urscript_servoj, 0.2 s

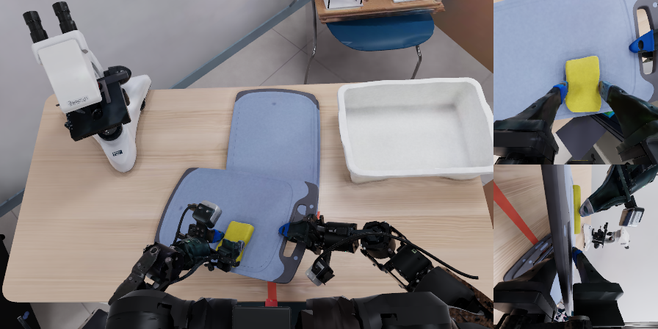R joints 6 45 -44 87 -66 -8 39, 213 -30 139, 21 89 -41, 15 39 91, 7. L joints 17 -43 20 113 -51 -3 41, 201 83 124, 37 -55 -75, -46 -81 37, 51. Camera -3 1 994, 40 5 -91, -1 -100 -6
servoj([0.1001, 0.7881, -0.7652, 1.5198, -1.1475, -0.1387, 0.6771]) # right
rq_move(236) # right
servoj([0.3005, -0.7460, 0.3571, 1.9692, -0.8980, -0.0569, 0.7215]) # left
rq_move(115) # left

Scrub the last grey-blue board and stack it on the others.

servoj([0.0988, 0.7886, -0.7642, 1.5284, -1.1451, -0.1371, 0.6763]) # right
rq_move(255) # right
servoj([0.2900, -0.7028, 0.4392, 2.0554, -0.8323, -0.0199, 0.7692]) # left
rq_move(228) # left
